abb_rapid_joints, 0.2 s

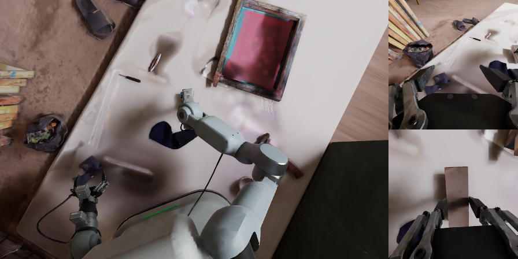R joints -45 52 -20 78 96 -29 50, 434 -277 40, 24 -7 -97, -30 -95 -1, 51. L joints 115 -73 -28 -123 -11 14 -3, 296 207 234, 80 -12 -59, -15 -99 0, 101. Camera 236 -222 1321, 6 -3 -100, -37 -93 0
T_ROB_R: MoveAbsJ [-44.7,52.1,-20.0,78.0,95.9,-28.7,49.5], vmax, fine, tool0;
T_ROB_R: g_MoveTo 50.8;
T_ROB_L: MoveAbsJ [115.3,-73.0,-28.4,-122.7,-10.7,14.2,-3.3], vmax, fine, tool0;
T_ROB_L: g_MoveTo 101.4;

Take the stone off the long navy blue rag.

T_ROB_R: MoveAbsJ [-42.8,51.7,-23.0,76.2,96.3,-27.5,48.0], vmax, fine, tool0;
T_ROB_R: g_MoveTo 10.4;
